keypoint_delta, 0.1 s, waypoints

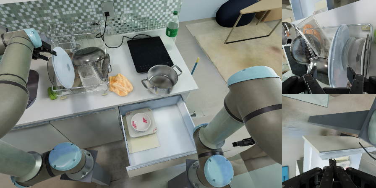R 550 906 258, -53 85 3, -81 -50 -32, 0. L -482 637 656, 48 82 29, -85 52 -5, 68. Camera 949, 2 84 55, 100 -2 0

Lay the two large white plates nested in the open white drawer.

R500500501504502499497498497 L508513505522486502482509498
